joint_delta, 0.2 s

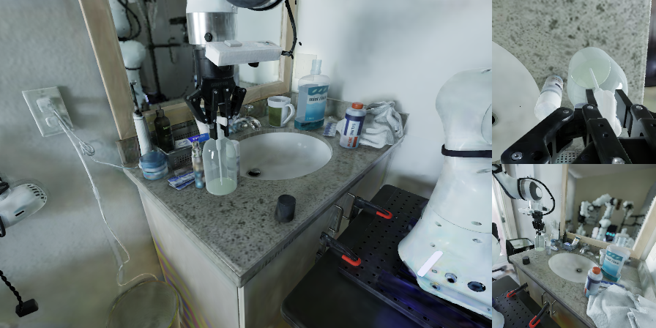R joints 47 -9 -18 -132 -3 123 35, 430 232 181, -1 1 -100, 10 99 1, 25. Camera 49 535 379, 61 -61 -50, -71 -70 -1

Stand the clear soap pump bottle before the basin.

R499486503498492488508476
